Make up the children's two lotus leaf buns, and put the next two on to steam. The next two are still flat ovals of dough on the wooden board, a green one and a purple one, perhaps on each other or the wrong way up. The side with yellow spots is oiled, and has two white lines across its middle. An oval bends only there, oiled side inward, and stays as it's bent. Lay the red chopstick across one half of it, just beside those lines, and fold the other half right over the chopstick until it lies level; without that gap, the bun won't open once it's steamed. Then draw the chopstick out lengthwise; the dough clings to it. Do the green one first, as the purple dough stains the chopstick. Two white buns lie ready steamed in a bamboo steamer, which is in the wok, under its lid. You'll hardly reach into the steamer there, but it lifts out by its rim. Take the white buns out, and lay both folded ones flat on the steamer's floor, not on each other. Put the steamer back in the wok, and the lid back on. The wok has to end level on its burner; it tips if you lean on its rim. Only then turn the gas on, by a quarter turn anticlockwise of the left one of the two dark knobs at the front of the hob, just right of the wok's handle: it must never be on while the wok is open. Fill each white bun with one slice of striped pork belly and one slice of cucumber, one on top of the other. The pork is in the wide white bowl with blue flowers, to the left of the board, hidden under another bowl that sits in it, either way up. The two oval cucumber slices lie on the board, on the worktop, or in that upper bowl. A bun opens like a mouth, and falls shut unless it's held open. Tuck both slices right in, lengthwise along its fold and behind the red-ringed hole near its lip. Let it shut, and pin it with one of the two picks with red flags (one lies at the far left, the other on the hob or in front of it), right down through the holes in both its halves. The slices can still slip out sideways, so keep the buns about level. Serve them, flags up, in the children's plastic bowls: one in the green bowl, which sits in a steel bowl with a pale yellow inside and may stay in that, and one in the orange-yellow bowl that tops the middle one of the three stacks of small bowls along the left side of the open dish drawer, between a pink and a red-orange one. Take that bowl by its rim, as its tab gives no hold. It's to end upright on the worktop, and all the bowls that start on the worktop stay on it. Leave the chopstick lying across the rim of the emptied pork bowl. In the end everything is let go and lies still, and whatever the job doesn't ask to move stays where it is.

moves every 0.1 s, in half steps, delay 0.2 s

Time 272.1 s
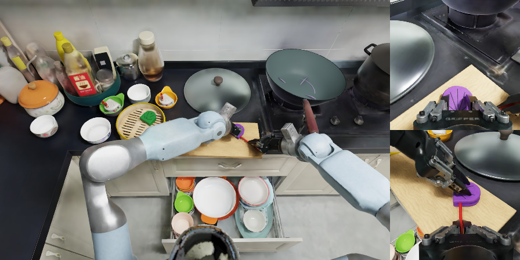C555 R560717386446567550568501573006e627634267 L551714404547574548572500430032e442633318

L500496500500500500540
L500498500500500500534e496506504
L500498500500500500516
L500500500500500500507
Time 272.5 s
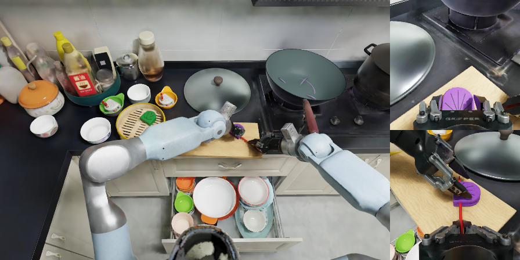C555 R560717386446567550568501573006e627634267 L551713404547574548572500431069e441633318

hold
hold
hold
hold
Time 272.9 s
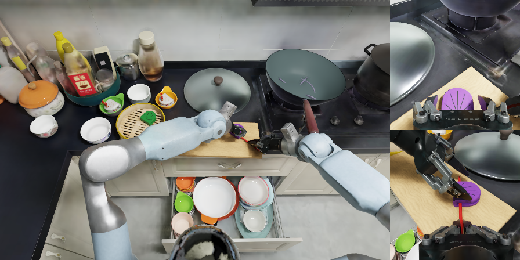C555 R560717386446567550568501573006e627634267 L551713404547574548572500431075e442634318

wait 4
R500498500 L500514500498500502500
R500496500 L500526500496500504500
R500496500 L500534500495500506500
R498496502 L498536502495498506500
R498496502 L500522502496498502460
R498496502 L500508500498500500460
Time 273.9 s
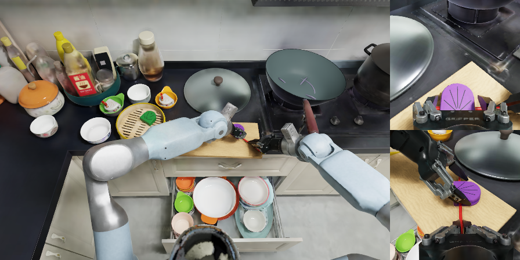C555 R560717386446567550568501573006e627634267 L551718404544577546572500431075e443635319

R498496502 L498500502500500500460
R498496502 L500500500500500500460
R498496502 L500500500500500500460
R498496502 L500500500500500500460
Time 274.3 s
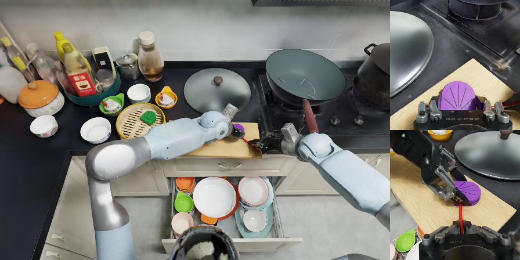C555 R560717386446568550568501573006e627634267 L551719404543578546572500431062e444636320

R519496484
R537496467
R547498460
R547496460
